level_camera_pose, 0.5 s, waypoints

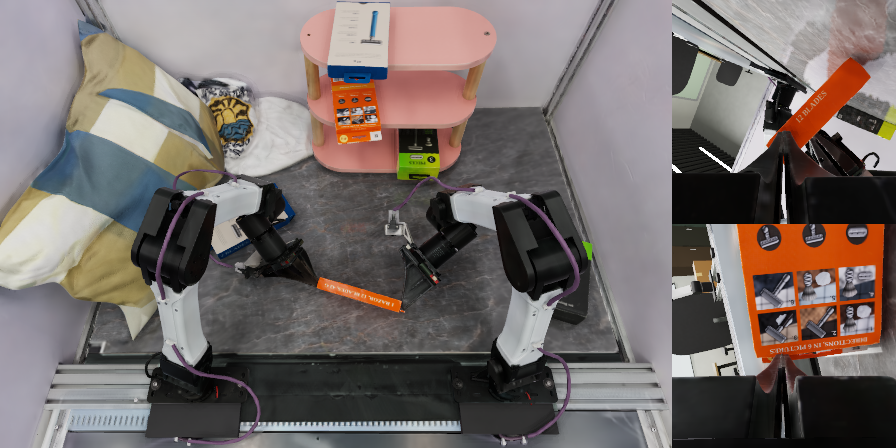R 113 858 326, -77 42 -48, 22 88 42, 0. L -79 861 370, 52 65 -55, 39 40 83, 0. Camera 944, -3 86 51, 100 3 0
R528714331423542452522588542000 L480715343552565445539540583000

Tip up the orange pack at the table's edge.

R527714335418534455517591537000 L482716343555558440535549580000
